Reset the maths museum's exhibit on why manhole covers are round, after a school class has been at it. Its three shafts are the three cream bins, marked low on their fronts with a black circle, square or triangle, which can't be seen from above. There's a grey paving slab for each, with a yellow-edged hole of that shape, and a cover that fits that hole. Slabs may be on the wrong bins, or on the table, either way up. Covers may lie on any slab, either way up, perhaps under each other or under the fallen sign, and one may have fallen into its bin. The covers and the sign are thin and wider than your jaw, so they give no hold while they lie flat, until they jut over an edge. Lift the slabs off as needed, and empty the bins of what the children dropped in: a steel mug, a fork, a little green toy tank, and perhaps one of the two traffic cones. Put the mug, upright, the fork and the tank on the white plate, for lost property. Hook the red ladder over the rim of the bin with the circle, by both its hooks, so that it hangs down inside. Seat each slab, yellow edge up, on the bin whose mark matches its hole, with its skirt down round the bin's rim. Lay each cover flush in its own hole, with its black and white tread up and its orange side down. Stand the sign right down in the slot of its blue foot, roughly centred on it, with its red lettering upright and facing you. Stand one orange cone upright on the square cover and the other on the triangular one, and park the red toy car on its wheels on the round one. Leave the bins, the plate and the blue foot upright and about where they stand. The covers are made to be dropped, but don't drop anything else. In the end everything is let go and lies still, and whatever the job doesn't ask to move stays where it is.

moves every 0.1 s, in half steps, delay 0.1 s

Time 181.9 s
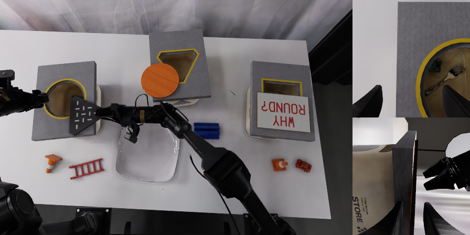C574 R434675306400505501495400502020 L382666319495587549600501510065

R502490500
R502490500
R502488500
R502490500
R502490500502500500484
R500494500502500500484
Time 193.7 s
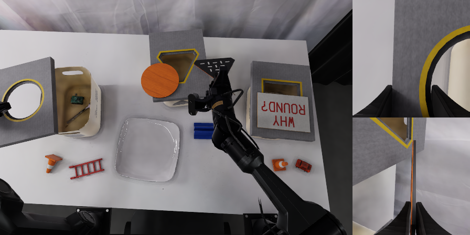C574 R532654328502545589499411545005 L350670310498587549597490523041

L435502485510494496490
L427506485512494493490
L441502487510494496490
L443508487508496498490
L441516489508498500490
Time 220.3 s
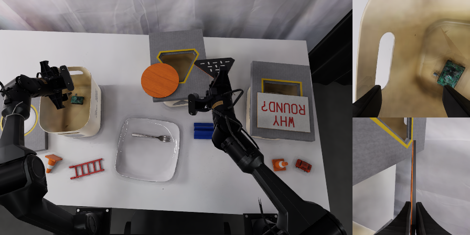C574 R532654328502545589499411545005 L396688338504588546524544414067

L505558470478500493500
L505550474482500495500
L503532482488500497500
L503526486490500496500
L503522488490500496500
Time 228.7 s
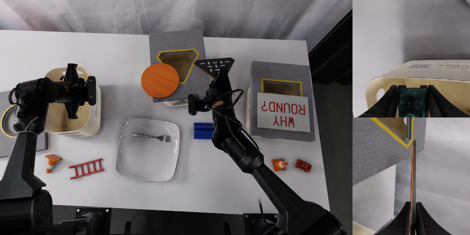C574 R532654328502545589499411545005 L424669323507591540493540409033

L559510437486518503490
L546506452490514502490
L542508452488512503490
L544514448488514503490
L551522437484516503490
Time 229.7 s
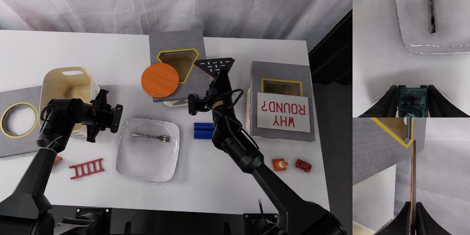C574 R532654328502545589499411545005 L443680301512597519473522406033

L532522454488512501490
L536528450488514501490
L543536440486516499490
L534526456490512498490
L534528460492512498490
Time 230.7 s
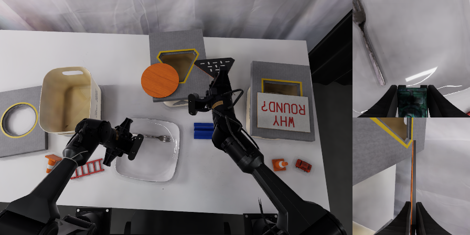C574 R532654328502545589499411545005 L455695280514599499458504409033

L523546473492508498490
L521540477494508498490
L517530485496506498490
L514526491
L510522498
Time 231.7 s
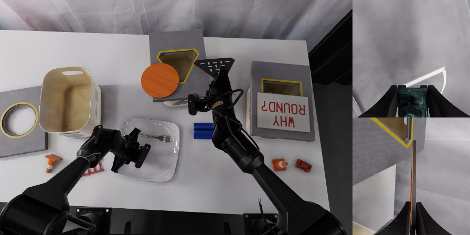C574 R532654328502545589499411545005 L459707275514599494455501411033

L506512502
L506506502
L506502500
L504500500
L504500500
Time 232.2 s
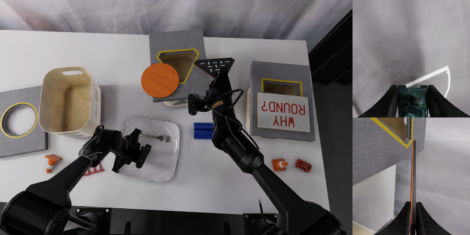C574 R532654328502545589499411545005 L459709275514599494454501411033

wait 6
L502498502498502500520
L502498502498502500520
L500498500498500500517
hold
hold
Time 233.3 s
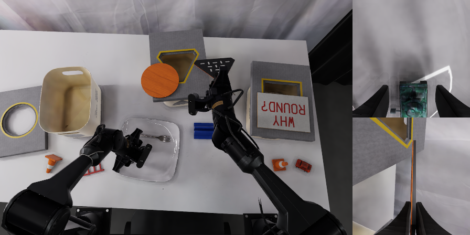C574 R532654328502545589499411545005 L459709276514599493453501412051

hold
hold
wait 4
L496476504
L492450504
L486426505500494500500
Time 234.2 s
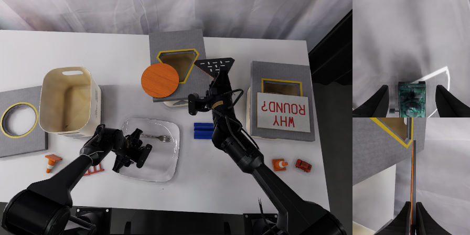C574 R532654328502545589499411545005 L460706275515599492453500412051

L476414505500486500500
L468428502496472502500
L464446498494460502500
L462466496492454502500
L462474496492450502500
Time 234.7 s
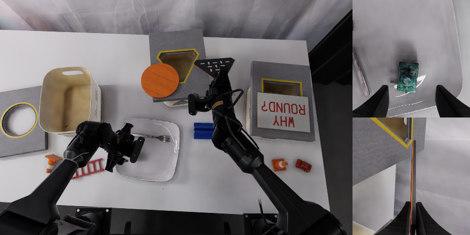C574 R532654328502545589499411545005 L455693276516598491471496404051

L464480496494450500500
L466484494494448500500
L468488492492448500500
L467492488490448500500
L467494486488448501505
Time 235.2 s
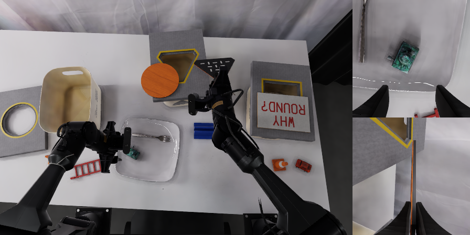C574 R532654328502545589499411545005 L448690276518598493506492400051

L467496486490448498505
L467498486490446498500
L469498485490446498500
L469498487490448500500
L469500487490448500500
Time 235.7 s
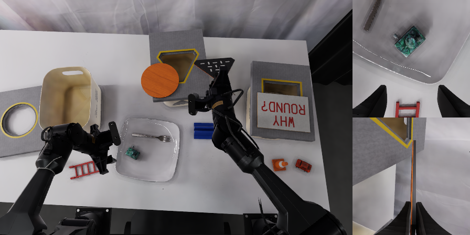C574 R532654328502545589499411545005 L442689275521598494540485410056

L469502487490448498500
L469502485488448499500
L469504485488448499500
L469504487488448499500
L469506487490448498500
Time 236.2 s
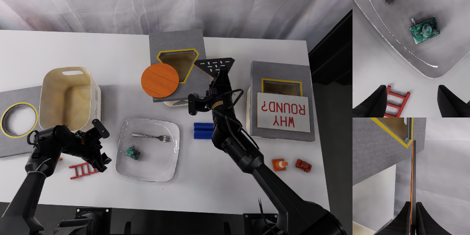C574 R532654328502545589499411545005 L435690273523597494569479431056

L471506487490448498500
L471506487490448498505
L471506489490448498505
L469506489488448499500
L469506489488448499500
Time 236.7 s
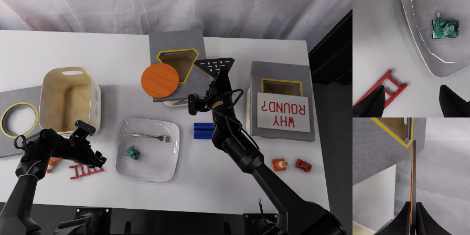C574 R532654328502545589499411545005 L429690272526596496588474461060

L469508487488448497500
L471510485488448497500
L471512485486448497500
L471512487486448497500
L471512487484448497500
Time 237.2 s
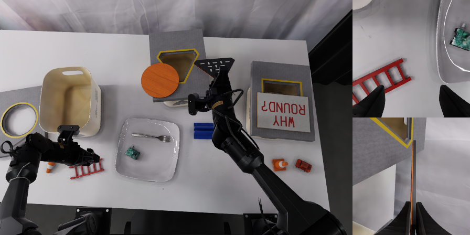C574 R532654328502545589499411545005 L422691271529596498596471496060

L471514487484450495500
L471516485484450495500
L473516483484450495500
L473516483482448495500
L473516483482448495500
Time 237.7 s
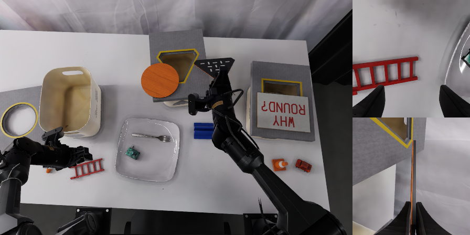C574 R532654328502545589499411545005 L416693270531595500590470532060

L473516483482448493500
L475516483482450493500
L475516483482450493500
L477516481482450493500
L477516481482450493500
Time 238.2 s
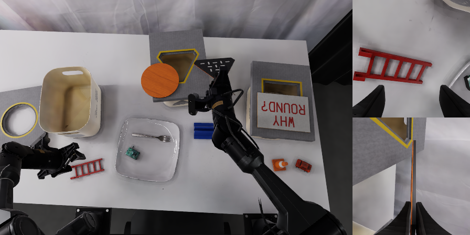C574 R532654328502545589499411545005 L410695268534594501572473564060

L477516481482450493500
L477516479482450493500
L477516479482450493500
L477518479482450491500
L479518479482450491500
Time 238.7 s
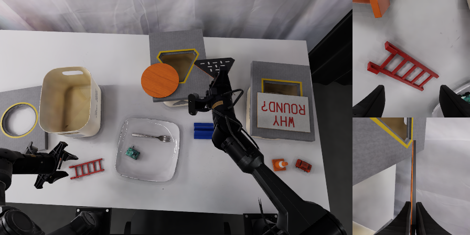C574 R532654328502545589499411545005 L404697265537593503545479587060

L479518481482450491500
L479516481482450493500
L477516481482450493500
L475518481482450493500
L477518483484452493500
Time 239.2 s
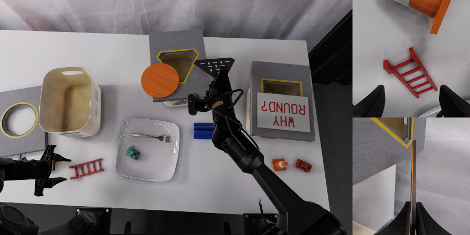C574 R532654328502545589499411545005 L399700262541591506512488599060

L477516485486456493500
L481514489490464494500
L482512491490470496500
L482512493490472498500
L482512493492474498500
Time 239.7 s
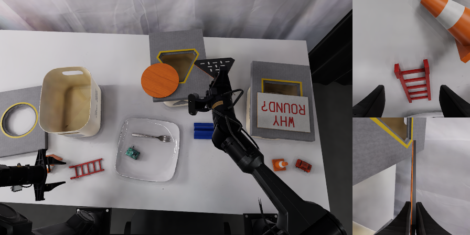C574 R532654328502545589499411545005 L396702259544589508487497599060

L482510495492476500500
L482510497494478500500
L486506499496486502500
L488506501498492502500
L490504500
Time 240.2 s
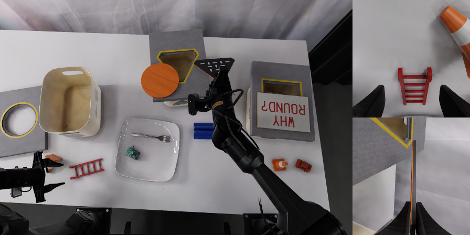C574 R532654328502545589499411545005 L394703258545589510476501597060

L492504500
L492504500
L492504500
L494504500
L496502500
hold
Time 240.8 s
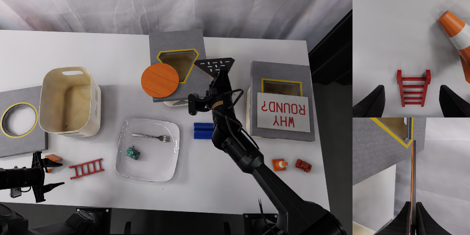C574 R532654328502545589499411545005 L393703258544589510475501597060

hold
hold
L506514502502500494500
L512526503504500490500
L516534505505500486500
L520534503505500486500
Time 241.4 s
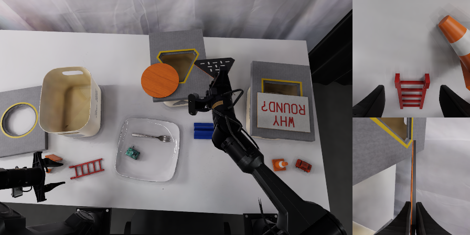C574 R532654328502545589499411545005 L394706259547588512474501597060

L520524501503500488500
L518520499502500490500
L518518499502500490500
L518518499502502490500
L518516497504502490500
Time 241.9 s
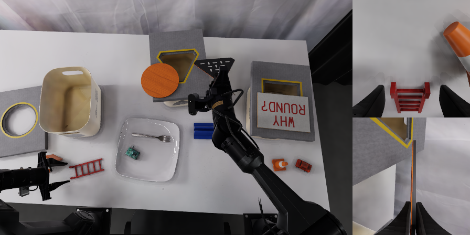C574 R532654328502545589499411545005 L395710260552585513473501596060

L518516497504502490500
L520518497504500490500
L518514497502500492500
L516508497500502494500
L514504497
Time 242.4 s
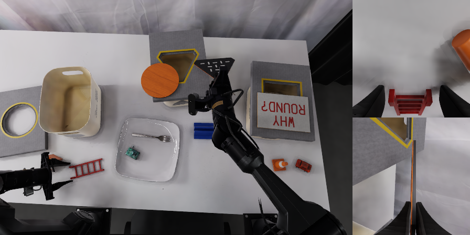C574 R532654328502545589499411545005 L396713260555582515473500596060

L512504495
L512504495
L512504495
L512504495
L512504495
L512504495
L512504495500502496460
L512504495500502496460
L510504498500502498460
L508504496500502498474
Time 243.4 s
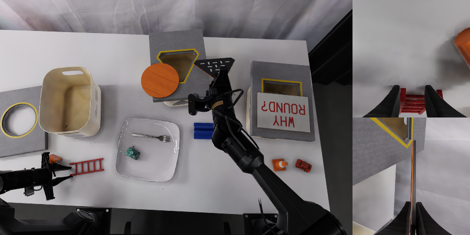C574 R532654328502545589499411545005 L397713260556581515473500596012

L506504496500502500489
L506504496
L504504496
L504504496
L502504496
L504504496
L502504496
L502504496
L502504496
L504504496
L504504496
L502504496
L498492496498500500518
L492482494498500500518
L492478494498504502522
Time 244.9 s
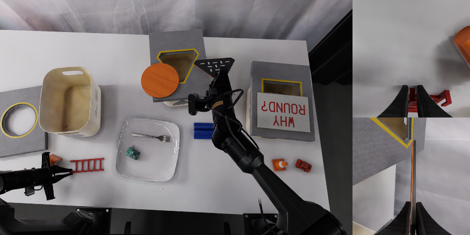C574 R532654328502545589499411545005 L397713260556581516473500596021

L490474500498508502510
L488472509500512506512
L491476514500514508508
L495478518500516510512
L497478520498516510509
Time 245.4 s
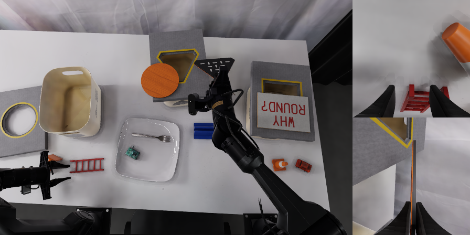C574 R532654328502545589499411545005 L396711261554583511479501598041

L497480514498512508505
L497480514500512508508
L497482514500514508508
L497482514500512508505
L497482514500512508508
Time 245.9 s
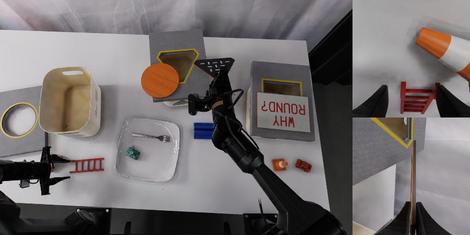C574 R532654328502545589499411545005 L396710263551586506487501599053

L495480516500512508507
L495482512500510508500
L496482508500506506500
L498484504
L496484504
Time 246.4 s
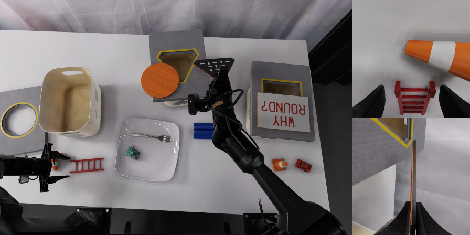C574 R532654328502545589499411545005 L396709265549587503492501600060

L496484504
L496486504
L498488504
L500492502
L500496500
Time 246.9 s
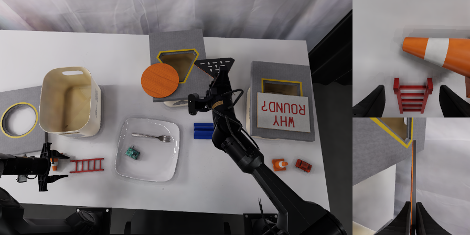C574 R532654328502545589499411545005 L395708265548588503493501600060

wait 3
L506508502500500496500
L510514502502498494500
L512516501502500494500
L512520503500498494500
L514524501500498494500
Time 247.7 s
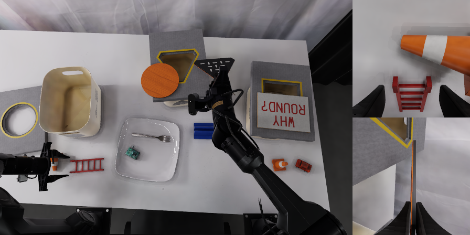C574 R532654328502545589499411545005 L396708266549587503493500600060

L514524499
L512526499
L512526499
L510522500
L508518498
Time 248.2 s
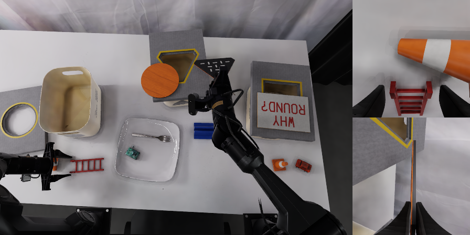C574 R532654328502545589499411545005 L397711266550587503493500600060

L508514498
L508514498
L508514498
L508514498
L506510498
L504506498
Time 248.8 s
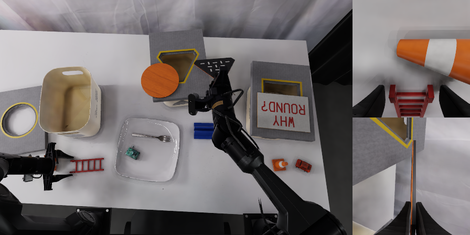C574 R532654328502545589499411545005 L398712266551586503492501600060

hold
hold
hold
hold
L500500500500500500460
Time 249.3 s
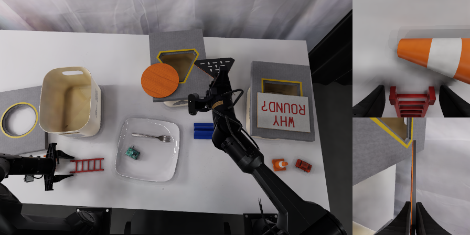C574 R532654328502545589499411545005 L398713266551586503492501600060

L500500500500500500460
L500500500500500500460
L500500500500500500460
L500500500500500500460
hold
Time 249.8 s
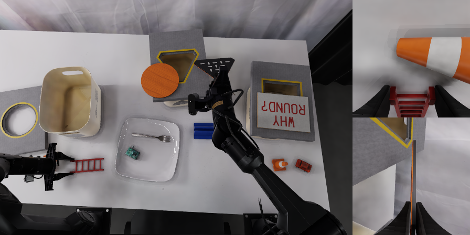C574 R532654328502545589499411545005 L398713266551586503492501600048

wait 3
L502482500
L506464500
L508444498502502504490
L508428496504506510490
L502430490509512522490
L493436486512516531490
L487446485514520537490
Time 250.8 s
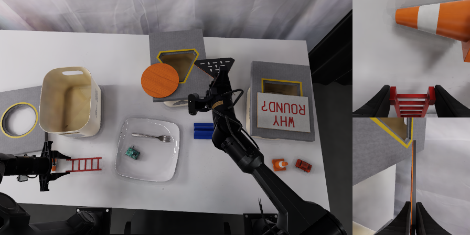C574 R532654328502545589499411545005 L398701266542591507496494600048

L483454489516522539490
L478458495516524541490
L474458501516526543490
L474456507516528543490
L473454511516528543490
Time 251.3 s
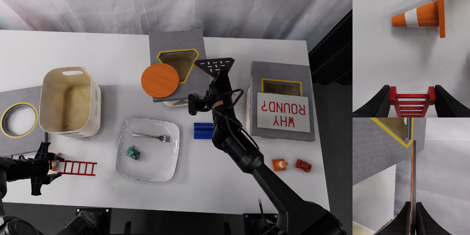C574 R532654328502545589499411545005 L395693265519598511514486598048

L473454515516528543490
L473454515516528545490
L473454517516528545490
L473454517516528545490
L471452519516528545490
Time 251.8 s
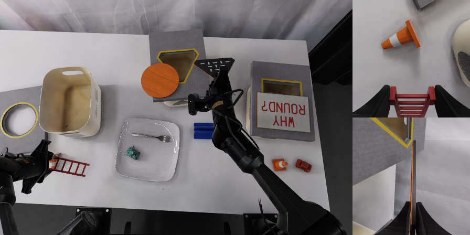C574 R532654328502545589499411545005 L391685268495598520537483591048

L471452519516528545490
L471452519516528545490
L471450521516528545490
L473448523516528545490
L473446523518528547490
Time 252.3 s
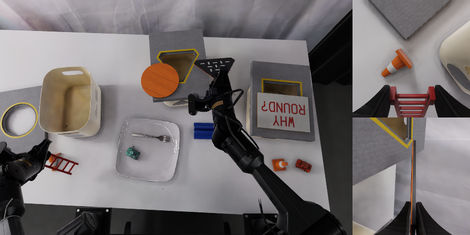C574 R532654328502545589499411545005 L387678271474591532557488581048

L475446525518528547490
L477444525518528547490
L479440527518528547490
L481436529518526547490
L483432529520526547490
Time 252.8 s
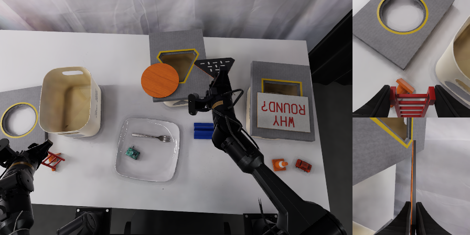C574 R532654328502545589499411545005 L383670275457577547573500568048

L485430531520526547490
L489428531520526547490
L493428530520528547490
L495426530520528547490
L499424530520528545490
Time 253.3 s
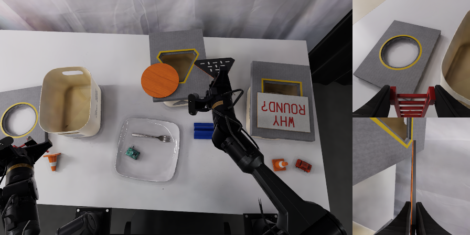C574 R532654328502545589499411545005 L382660281447557563582516555048

L501420530520528547490
L505420530520526547490
L512420531524528545490
L520422533526530541490
L532426537532532533490
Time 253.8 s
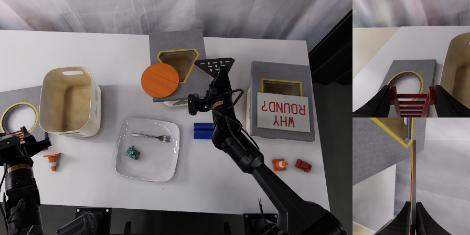C574 R532654328502545589499411545005 L383649287449534579585534541048

L544430540533534526490
L556448539533538512490
L562466537532540500490
L562502531519538483490
L559534527509534472490
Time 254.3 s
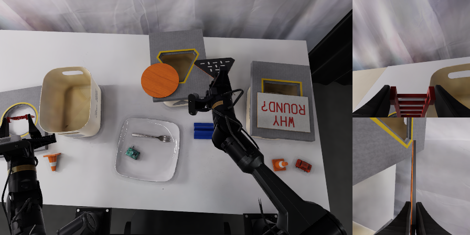C574 R532654328502545589499411545005 L393642295469514594591533526048

L547560518494524464490
L536572508486518463490
L522554503487512473490
L516556499485508475490
L514558499485506479490
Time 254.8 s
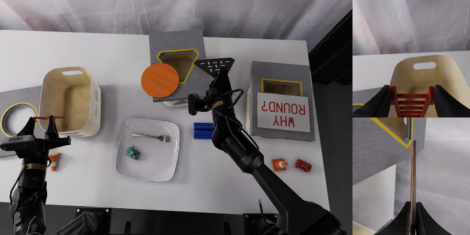C574 R532654328502545589499411545005 L400656297485528595598513512048

L512558497485504479490
L510540498491504484490
L508530500494502490490
L506526500498502492490
L502524500498502494490
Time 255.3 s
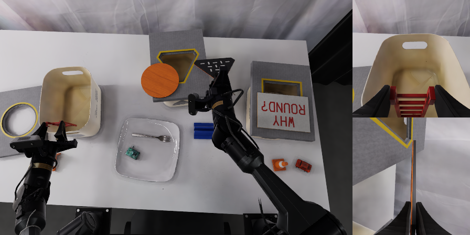C574 R532654328502545589499411545005 L402667296490538592599503510048

L502518502
L502512502500502496490
L500506502
L498506502
L498506502
